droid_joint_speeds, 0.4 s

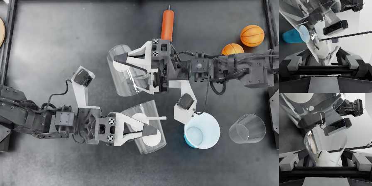R joints -11 4 39 -12 -38 -70, 66 41 235, 5 99 -9, 22 8 97, 67. L joints -12 -2 44 -15 -36 -66, -66 -13 233, -5 -99 -13, -23 -12 97, 67. Camera -156 -1 809, 28 1 -96, -1 -100 -1

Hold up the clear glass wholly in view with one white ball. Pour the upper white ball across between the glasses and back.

[0.00, 0.00, 0.00, 0.00, 0.00, 0.00, 0.19, 0.00, 0.00, 0.00, -0.01, 0.00, 0.00, 0.21]
